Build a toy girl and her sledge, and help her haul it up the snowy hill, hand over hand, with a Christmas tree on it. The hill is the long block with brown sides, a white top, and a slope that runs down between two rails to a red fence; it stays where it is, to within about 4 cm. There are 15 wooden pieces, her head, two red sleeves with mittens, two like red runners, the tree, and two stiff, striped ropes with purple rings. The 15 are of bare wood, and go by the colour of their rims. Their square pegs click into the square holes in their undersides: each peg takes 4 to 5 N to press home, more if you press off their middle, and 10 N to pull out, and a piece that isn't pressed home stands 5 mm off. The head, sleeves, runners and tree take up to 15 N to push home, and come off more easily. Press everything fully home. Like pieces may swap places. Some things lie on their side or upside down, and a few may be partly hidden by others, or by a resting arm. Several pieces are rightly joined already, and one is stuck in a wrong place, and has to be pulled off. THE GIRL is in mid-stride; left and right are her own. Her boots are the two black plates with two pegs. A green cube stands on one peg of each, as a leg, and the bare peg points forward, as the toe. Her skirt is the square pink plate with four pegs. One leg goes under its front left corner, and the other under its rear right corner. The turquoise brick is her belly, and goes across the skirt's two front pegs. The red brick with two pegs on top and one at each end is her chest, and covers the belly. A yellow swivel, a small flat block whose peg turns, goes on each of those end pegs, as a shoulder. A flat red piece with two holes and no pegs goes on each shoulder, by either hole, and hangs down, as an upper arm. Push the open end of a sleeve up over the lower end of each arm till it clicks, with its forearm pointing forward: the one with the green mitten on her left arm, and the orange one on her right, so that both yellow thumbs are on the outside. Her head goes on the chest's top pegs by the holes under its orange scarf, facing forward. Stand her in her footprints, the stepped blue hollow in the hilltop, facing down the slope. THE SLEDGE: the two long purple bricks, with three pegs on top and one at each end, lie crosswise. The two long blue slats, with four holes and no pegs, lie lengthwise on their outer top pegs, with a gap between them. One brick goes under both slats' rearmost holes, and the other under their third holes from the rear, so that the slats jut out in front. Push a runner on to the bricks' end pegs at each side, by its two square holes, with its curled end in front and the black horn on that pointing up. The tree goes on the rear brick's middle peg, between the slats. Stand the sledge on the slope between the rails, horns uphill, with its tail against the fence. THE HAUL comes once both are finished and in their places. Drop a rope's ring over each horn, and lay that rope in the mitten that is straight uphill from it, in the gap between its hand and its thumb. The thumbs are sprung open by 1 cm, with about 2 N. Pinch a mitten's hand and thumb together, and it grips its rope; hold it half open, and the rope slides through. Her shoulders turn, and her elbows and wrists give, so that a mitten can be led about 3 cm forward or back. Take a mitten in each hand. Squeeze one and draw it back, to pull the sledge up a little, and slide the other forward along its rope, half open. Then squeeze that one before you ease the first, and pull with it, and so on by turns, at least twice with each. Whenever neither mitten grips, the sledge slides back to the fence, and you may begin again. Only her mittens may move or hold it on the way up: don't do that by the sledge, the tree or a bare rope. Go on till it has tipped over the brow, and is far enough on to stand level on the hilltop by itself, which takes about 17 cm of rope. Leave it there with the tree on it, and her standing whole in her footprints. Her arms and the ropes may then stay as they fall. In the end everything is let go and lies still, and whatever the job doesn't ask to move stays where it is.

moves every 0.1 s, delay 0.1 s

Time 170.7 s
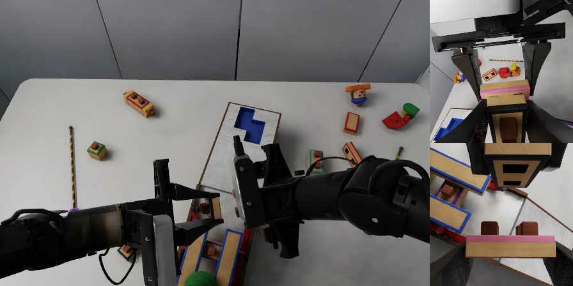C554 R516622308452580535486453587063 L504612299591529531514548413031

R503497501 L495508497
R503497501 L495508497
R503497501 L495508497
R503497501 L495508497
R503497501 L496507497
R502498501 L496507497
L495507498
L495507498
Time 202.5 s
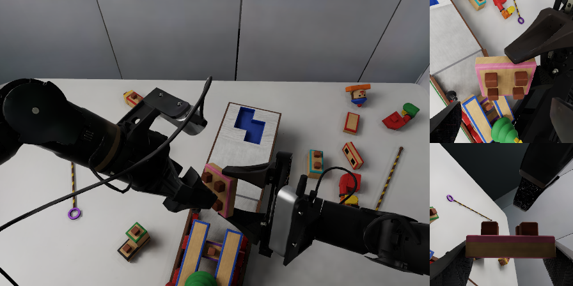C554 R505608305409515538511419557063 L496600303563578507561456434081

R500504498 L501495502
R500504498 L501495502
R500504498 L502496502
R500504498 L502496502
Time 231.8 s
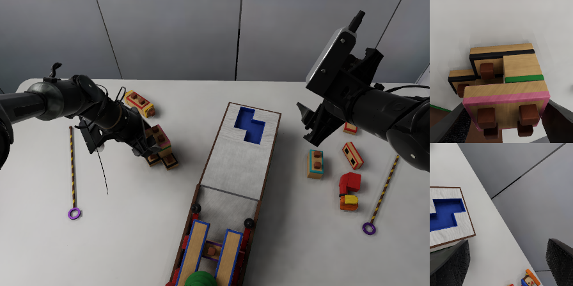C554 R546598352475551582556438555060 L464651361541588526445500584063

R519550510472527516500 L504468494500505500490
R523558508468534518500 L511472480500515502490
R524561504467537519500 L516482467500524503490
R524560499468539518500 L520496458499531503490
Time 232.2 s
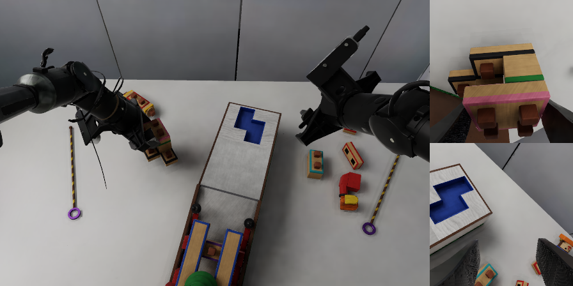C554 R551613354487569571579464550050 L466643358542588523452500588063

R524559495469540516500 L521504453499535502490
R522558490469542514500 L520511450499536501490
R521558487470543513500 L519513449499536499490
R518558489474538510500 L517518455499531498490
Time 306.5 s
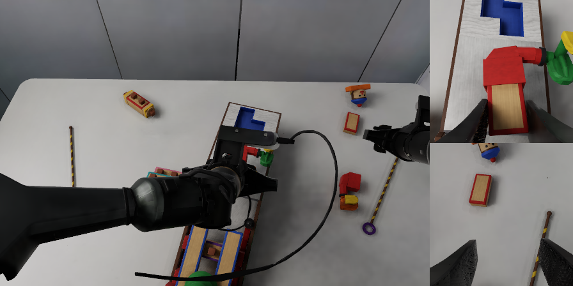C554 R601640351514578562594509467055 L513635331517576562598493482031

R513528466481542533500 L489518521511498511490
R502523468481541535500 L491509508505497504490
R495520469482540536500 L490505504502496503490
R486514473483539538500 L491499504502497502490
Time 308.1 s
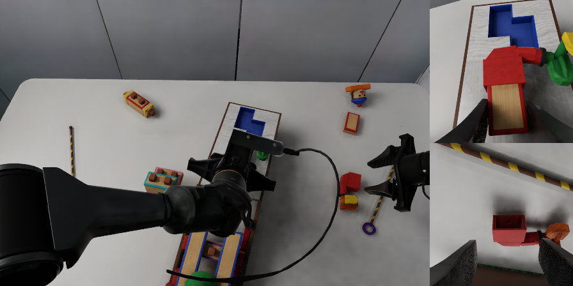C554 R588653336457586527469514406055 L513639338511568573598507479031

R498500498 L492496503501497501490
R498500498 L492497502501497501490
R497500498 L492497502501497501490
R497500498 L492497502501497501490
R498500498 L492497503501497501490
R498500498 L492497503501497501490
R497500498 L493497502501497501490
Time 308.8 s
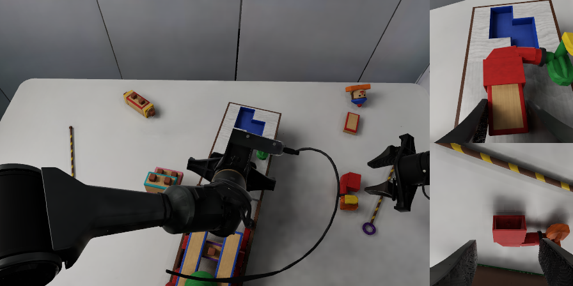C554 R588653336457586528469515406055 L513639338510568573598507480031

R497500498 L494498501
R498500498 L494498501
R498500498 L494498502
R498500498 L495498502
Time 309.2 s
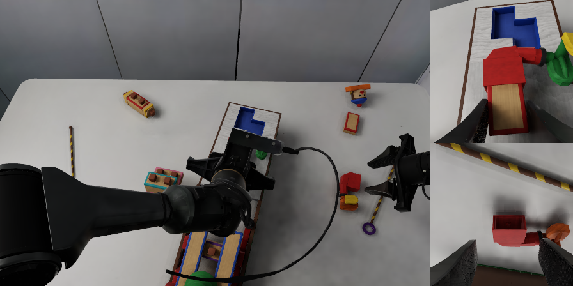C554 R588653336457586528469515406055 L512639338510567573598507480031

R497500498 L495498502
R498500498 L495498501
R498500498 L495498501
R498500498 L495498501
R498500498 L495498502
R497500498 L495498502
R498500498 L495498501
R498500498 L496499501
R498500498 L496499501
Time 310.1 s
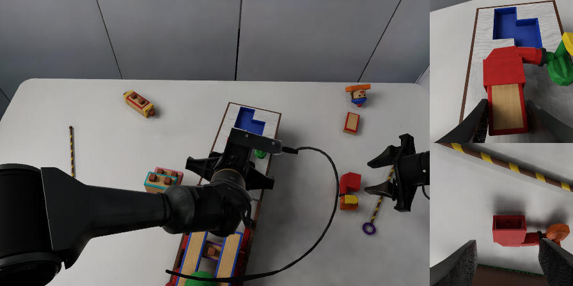C554 R588653336457586527470515406055 L512639338509567574598508481031

R498500498 L496499501
R498500499 L497499501
R498500499 L497499501
R498500499 L497499501
L497499501
L497499501
L497499500
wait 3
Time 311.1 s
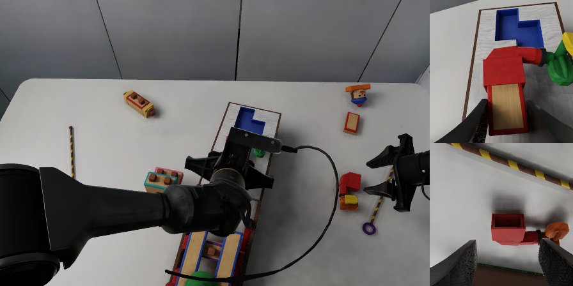C554 R587653335456586527470515406055 L512638339508567574598508482031

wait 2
R498504501 L499504500
R495509502 L499506500
R492515504 L499509500
R491521506 L500512500
R491522507501502500500 L501512500
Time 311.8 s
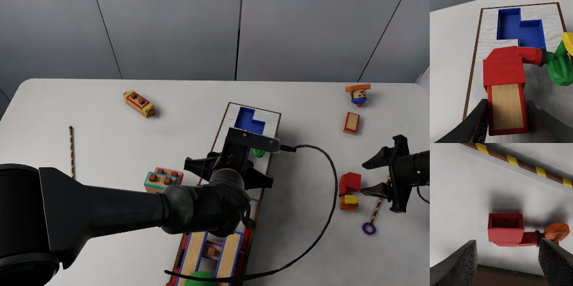C554 R585655336456586526473515405055 L511638338508567574598507483031

R492522508 L501513500
R495517506 L501511500
R497513505 L502510499
R500509503 L502508499
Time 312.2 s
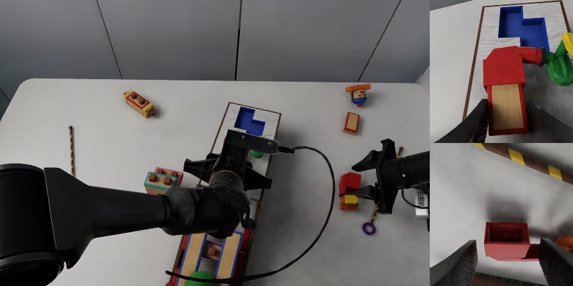C554 R582660337455585527472515405055 L511640339508566574598507484031

R501506502 L502508499
R502504501 L502508499
R502504501 L502508499
R502504501 L502508499
R502504501 L502508499
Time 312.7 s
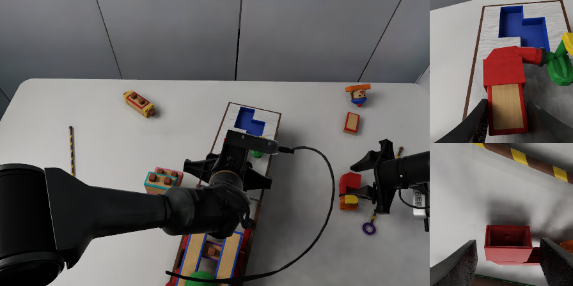C554 R582661338456585527472516405055 L511640339508566574598507484031

R502504501 L503507499
R502504501 L502504500
R501503501 L501502500
hold
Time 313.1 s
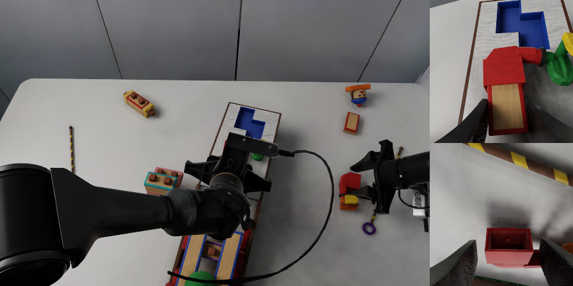C554 R582662338456586527471516405055 L511642338508567574598508483031

hold
hold
L501500500500500500520
L501500500500500500520
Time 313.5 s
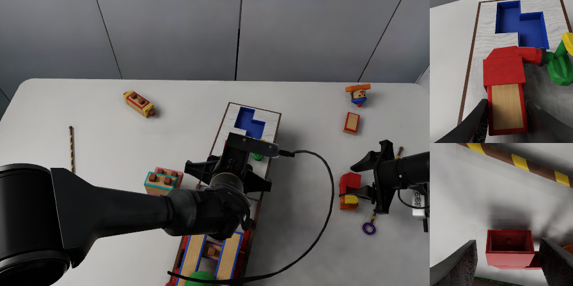C554 R582662338456586528471516406055 L511642338508567574598508482033

L500500500501500500514
hold
hold
hold
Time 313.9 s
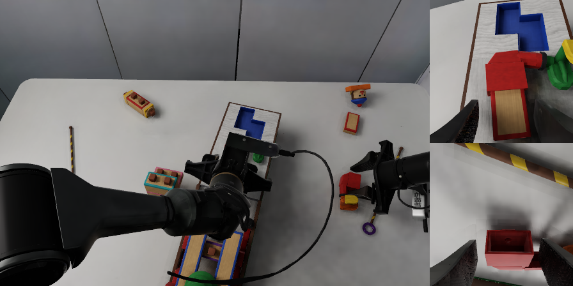C554 R582662338456586528471515406055 L511641339508566574598507482049

hold
hold
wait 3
R500500500500500500468
R500500500500500500468
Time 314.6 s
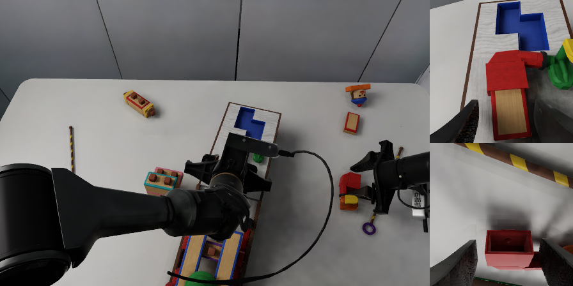C554 R582662338456586527471515406049 L511642339508566574598507482049

R500500500500500500482
R500500500500500500488
R500500500500500500488
R500500500500500500488
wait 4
R500496500 L500497497
R500492500 L500495494
R497478500501499500490 L500488485
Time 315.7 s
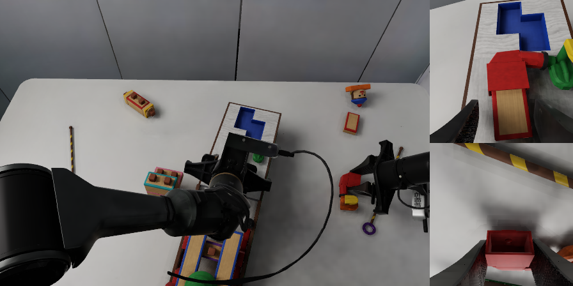C554 R582662338456586528470515406036 L511641339508566575598508483049

R494464501502498501490 L500481478
R480458500504494503490 L504479469493504495500
R468459499506490504490 L507482463486508491500
R458463496508487505490 L516493454478514482489
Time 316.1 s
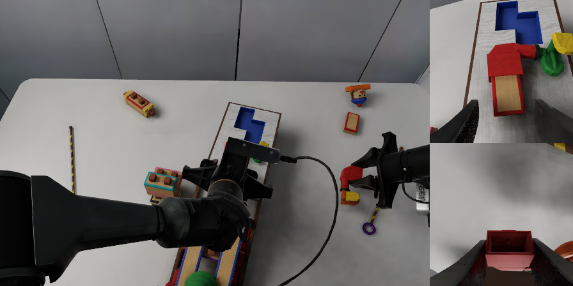C554 R579653338455585528473517405036 L510637332509568572598507481049

R454465495509486506490 L527501446473520474489
R453467492509486507490 L536492447476521465494
R452468490509485508490 L539478452481519459500
R452469487510485509490 L536453465490515453500
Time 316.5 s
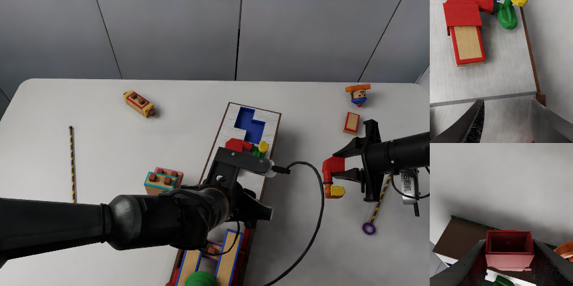C554 R565644338446579529485525404036 L515638316537580548591477467039

R452469485510485509490 L532435476496511448500
R453469483511485509490 L517419493506504446500
R454469481511485509490 L503410507513497445500
R455467478511484510490 L485425520518489452500
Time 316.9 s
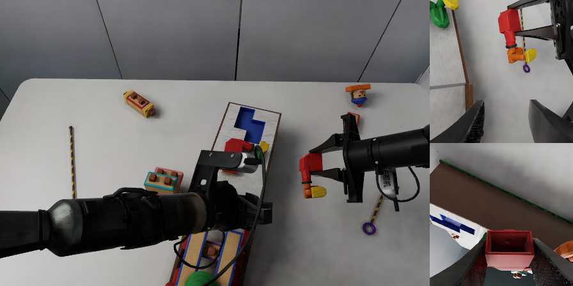C554 R550635334436571528498534406036 L522623308576554536565434462039

R455464476511484510490 L474444524520486460500
R458464474511484511490 L483480522516489474500
R462465473511485511490 L496506521512492484500
R472473478509488508490 L506514516507496492500
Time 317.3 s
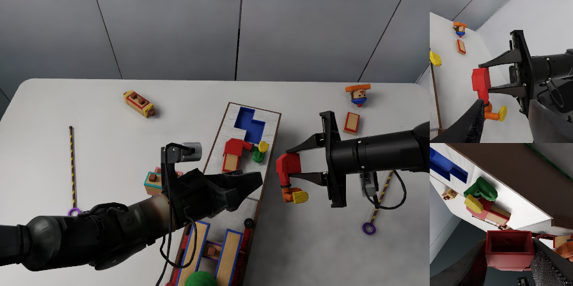C554 R536626327425561524509545411036 L517612313585517549541419457039

R480479483506491506490 L508508513505497495500
R489487490504495504490 L505496509504498495500
R494491494502497503490 L503489507504498495500
R498497499501499501490 L501489504503499496500
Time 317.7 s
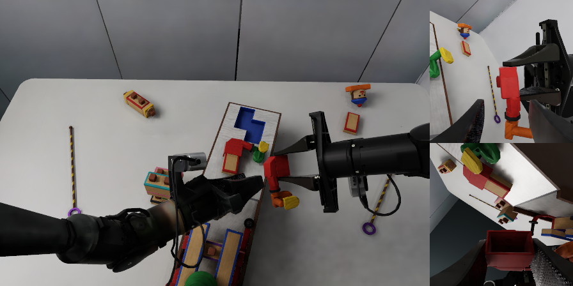C554 R531621323420556521513551415036 L519619316585515551540419457039

R500500501 L500492501502500497500
L500493502502500497500
L501492501502500497500
L500492501502499497500
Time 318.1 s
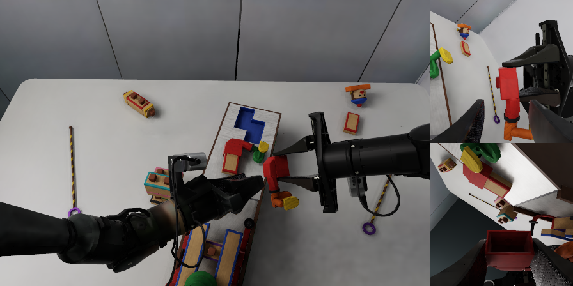C554 R530621323420556521514551415036 L519619316585515551540419457039

L500492502502499497500
L500492502502499497500
L500492502502499497500
L500492502502499497500
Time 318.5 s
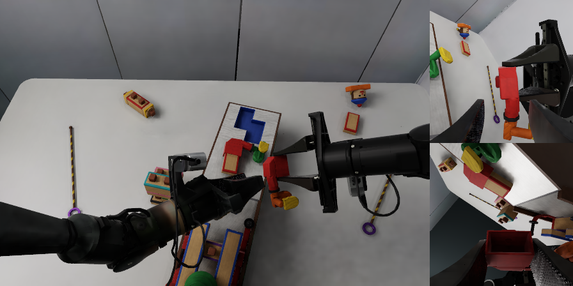C554 R530621323420556521514552416036 L519619316585515551540419457039

L500492502502499497500
L500492502502499497500
L500492502502499497500
L500492502502499497500
L500493502502500497500
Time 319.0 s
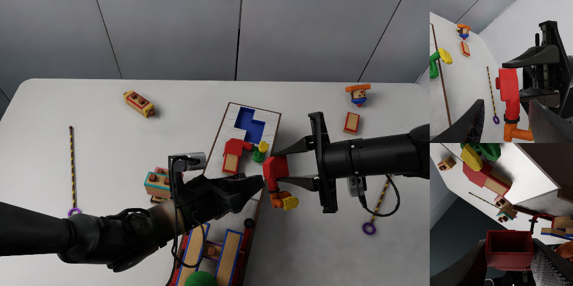C554 R530621323419555521514552416036 L519618316585514551540419457039

L500495501
L500498501
hold
hold
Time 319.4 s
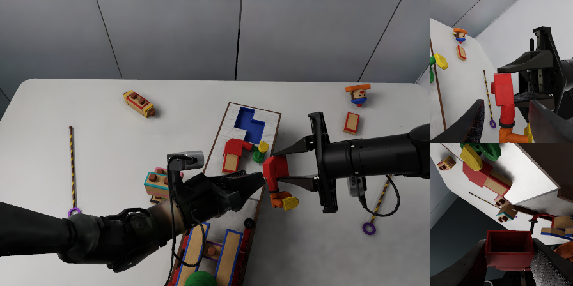C554 R530621323419555521514552416036 L519617316585511552538418456039

hold
L504501503
L508502505500500501500
L514501509
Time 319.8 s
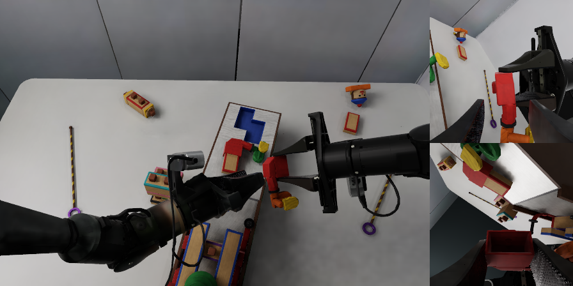C554 R530621323419555521514552416036 L519617317585512552538419456039

L519500512
L520502513
L519503513
L514503510
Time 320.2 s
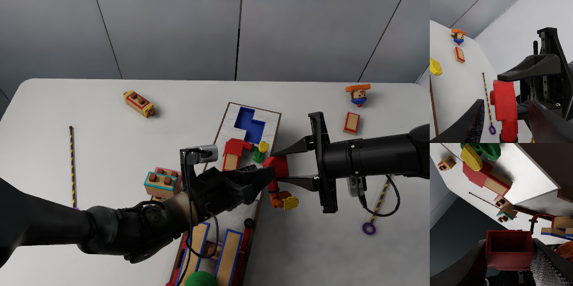C554 R530621323419555521514552416036 L525617320585511552537418456039

L510502507
L506501504
L503501502
L502501502
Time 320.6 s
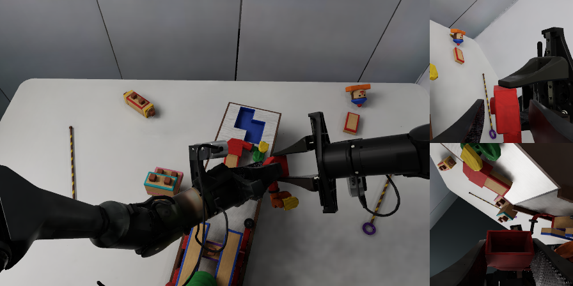C554 R530621323419555521514552416036 L527618322585511552538419456039

L502501501
L502501501
L502500501
L502500501
L502500501
L502500501
L502500501
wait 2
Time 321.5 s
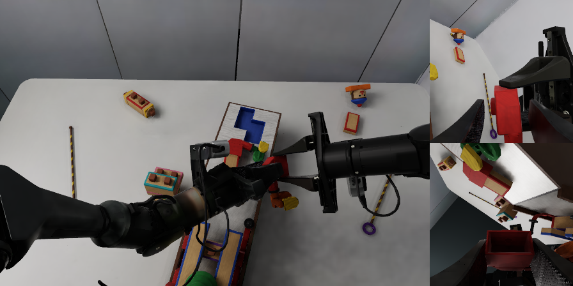C554 R530621323419555521514552416036 L528618322585512552538419456039

hold
L500500500500499500470
L500500500500499500470
L500500500500499500483
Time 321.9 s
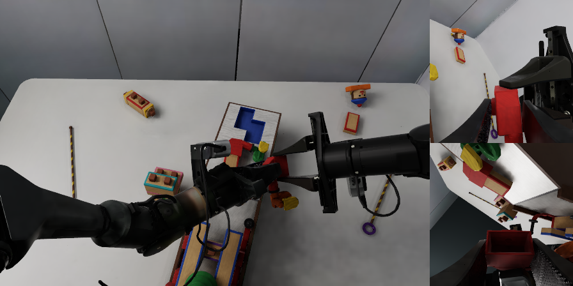C554 R530621323419555521514552416036 L528618322585512552539419456023

L500500501500500500489
L500500501500500500489
L500500500500500500489
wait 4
R500500500500501500520
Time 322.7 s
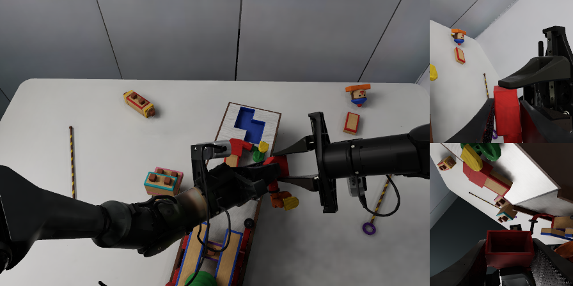C554 R530621323419555521514552416036 L528618322585512552539419456021

R500500500500501499520
R500500500500501499514
hold
hold
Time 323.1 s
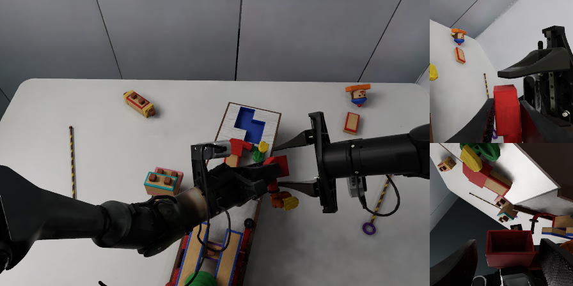C554 R530621323419555521513551415055 L528618322585512552539419456020

hold
hold
hold
hold
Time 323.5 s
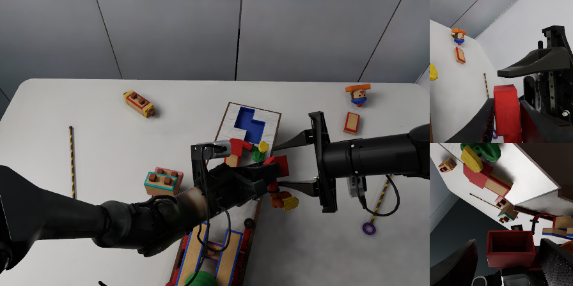C554 R530621323420556521513551415055 L528618322585512552539419456020

hold
hold
R504498499
R508496498
R513492496
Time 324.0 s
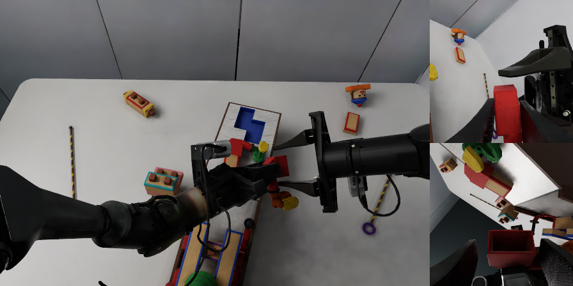C554 R530621323420556522513552415055 L528618322585512552539419456020

R517488495
R518487494
R518487493
R514490493
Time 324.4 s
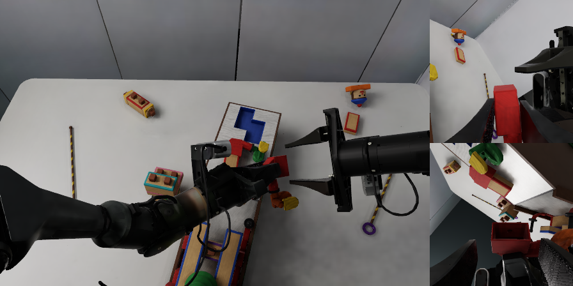C554 R536617322420556523513552416055 L528618322585512552539419456021

R510492494
R505495496
R502497498
R500498498
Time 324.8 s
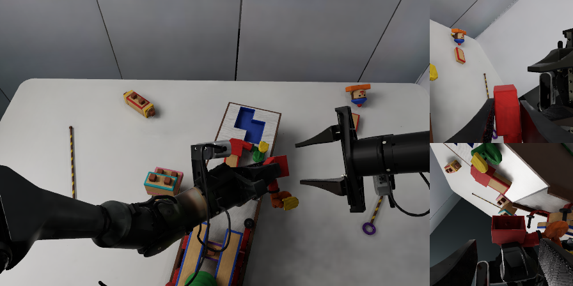C554 R539615321420556522513552416055 L528618322585512552539419456021

R500498498
R500499498
R500499498
hold
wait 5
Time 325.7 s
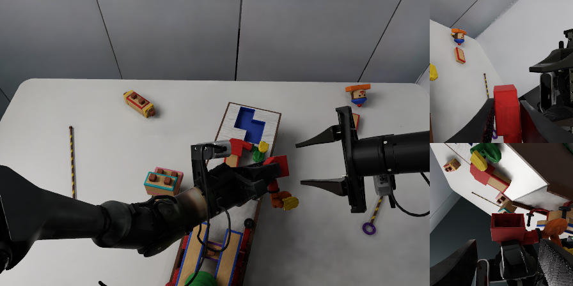C554 R539615321420556522513552415055 L528618322585512552539419456021

hold
hold
R506505509501497494495
R512511518503494489495
R527523536506489478500
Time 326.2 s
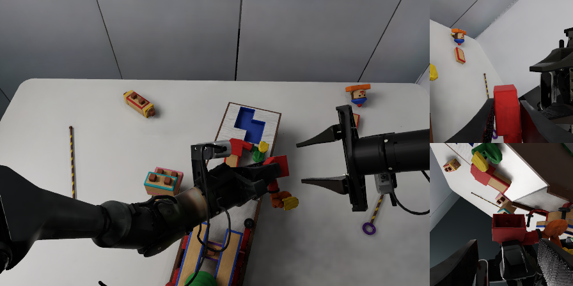C554 R540615322421558521516552416052 L528618322585512552539419456021

R538534549508485470500
R548539560510483465500
R553540564511483463500
R555538565511484464500
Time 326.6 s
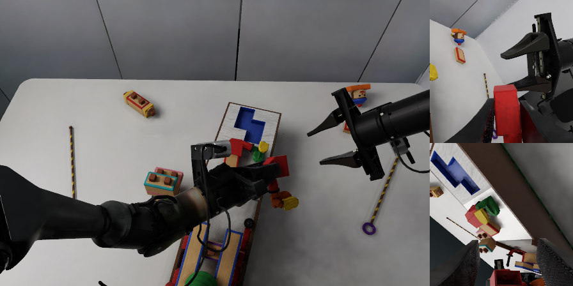C554 R553624337439578514545548425051 L528618322585512552539419456021

R555535565511484465500
R555533566511484466500
R555530568511484466500
R555530569511484466500
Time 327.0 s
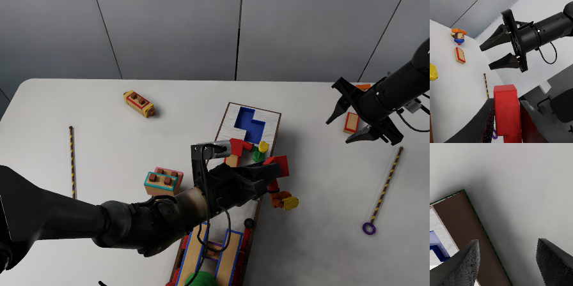C554 R569634354466593513570534437051 L528618322585512552539419456021

R555530570511484466500
R549534565510486470500
R543537560509487473500
R527534541506491483500
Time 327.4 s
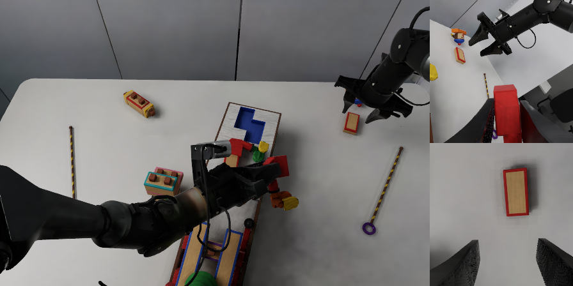C554 R590646377501598519588508454051 L528618322585512552539419456021

R513529526504494491500
R503516514503496496500
R499507509503498498500
R498497507503498499500
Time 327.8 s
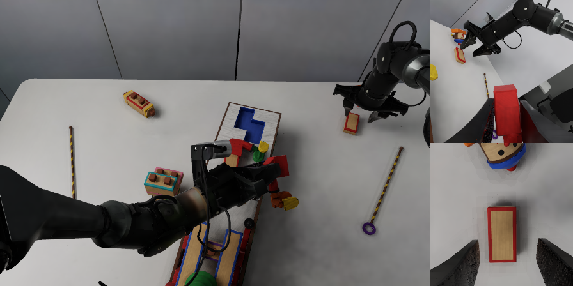C554 R596655384510597520591499458051 L528618322585512552539419456021

R497492506504498499500
R497493506503498500500
R497494506503498500500
R497495505503498500500
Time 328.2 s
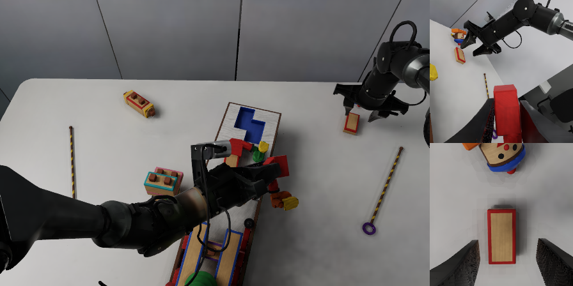C554 R596654384510597521591499459051 L528618322585512552539419456021

R497496505
R497496505
R497496505
R497496504
R497496505
R497496505
R497496504
R497496504
R497496505
R497497504
R497497504
R498502506
R498507507
R498514509
R499521511
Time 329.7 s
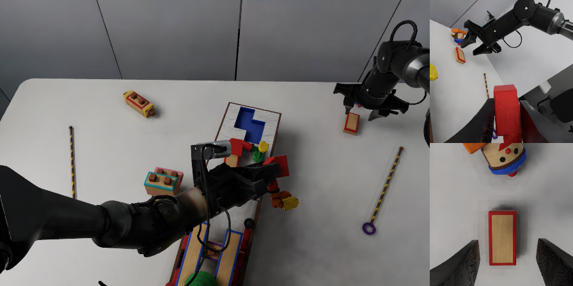C554 R596654385510597522591500459051 L528618322585512552539419456021

R499524511
R499523511
R499516510
R499510509503499499500
